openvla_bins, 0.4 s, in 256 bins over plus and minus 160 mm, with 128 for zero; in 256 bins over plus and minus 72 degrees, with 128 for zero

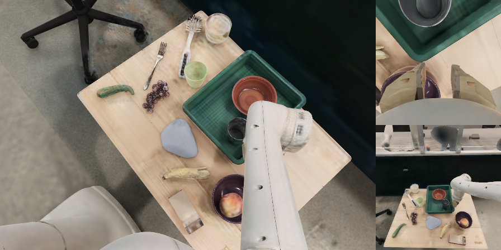R 194 93 814, 3 34 94, 99 -15 2, 37. Camera 934, -1 -31 -95

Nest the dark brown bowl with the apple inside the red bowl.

141 191 125 128 112 127 69
